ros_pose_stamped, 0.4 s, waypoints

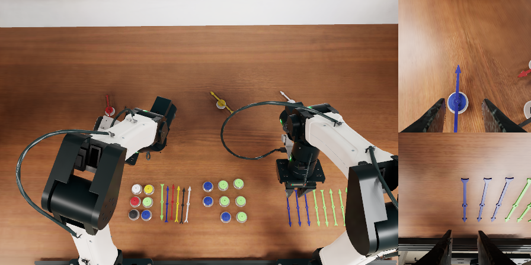R 191 -200 66, -40 -1 -92, 1 -100 1, 23. L 322 269 53, 18 71 -68, 97 -25 -1, 35. Camera 9 28 897, 38 1 -92, 0 -100 -1
right_pose: {position: {x: 0.1912, y: -0.1997, z: 0.0659}, orientation: {x: 0.979, y: 0.003, z: -0.204, w: 0.005}}
right_gripper: {position: 0.0233}
left_pose: {position: {x: 0.3223, y: 0.2686, z: 0.0531}, orientation: {x: -0.727, y: -0.557, z: -0.314, w: 0.250}}
left_gripper: {position: 0.0350}

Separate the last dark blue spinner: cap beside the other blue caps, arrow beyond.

right_pose: {position: {x: 0.1927, y: -0.1995, z: 0.0671}, orientation: {x: 0.979, y: 0.001, z: -0.204, w: 0.004}}
right_gripper: {position: 0.0245}
left_pose: {position: {x: 0.3173, y: 0.2775, z: 0.0456}, orientation: {x: -0.713, y: -0.560, z: -0.329, w: 0.265}}
left_gripper: {position: 0.0347}
